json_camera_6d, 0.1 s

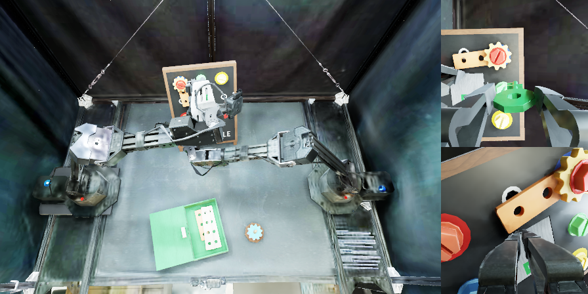R -99 -157 914, -11 -89 44, 27 -45 -85, 0. L -90 -168 751, -32 -59 74, -3 -78 -63, 40. Camera 962, 0 -44 -90
{"right": {"position": [-0.099, -0.157, 0.914], "rotation": [-0.956, -0.023, -0.291, 0.270, -0.453, -0.850], "gripper": 0.000}, "left": {"position": [-0.090, -0.168, 0.751], "rotation": [-0.946, 0.226, -0.232, -0.030, -0.775, -0.631], "gripper": 0.040}}

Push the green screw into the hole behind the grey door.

{"right": {"position": [-0.108, -0.152, 0.916], "rotation": [-0.959, -0.009, -0.284, 0.255, -0.466, -0.847], "gripper": 0.000}, "left": {"position": [-0.091, -0.168, 0.751], "rotation": [-0.946, 0.226, -0.232, -0.030, -0.775, -0.631], "gripper": 0.000}}
